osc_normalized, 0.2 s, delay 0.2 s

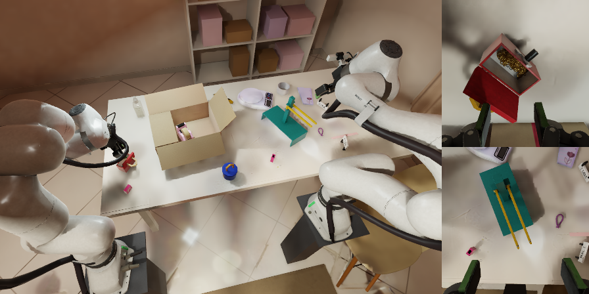R 346 -529 392, 45 1 -89, 3 -100 0, 85. L 454 402 116, 7 -16 -98, 98 17 4, 48. Camera -306 84 1084, 57 -13 -81, -23 -97 0

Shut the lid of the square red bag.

[0.000, 0.000, 0.000, 0.000, 0.000, 0.000, -0.99, -0.022, -0.014, 0.012, 0.051, 0.004, -0.224, -0.13]
